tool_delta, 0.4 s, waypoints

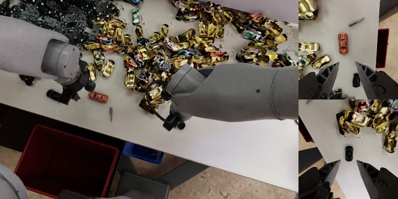R 91 766 183, 0 100 0, 65 0 76, 41. L -230 789 276, 0 100 1, -34 1 -94, 41. Camera 842, 0 95 30, 100 0 0

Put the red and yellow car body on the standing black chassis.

R500500500500500500501 L544488500500500498501
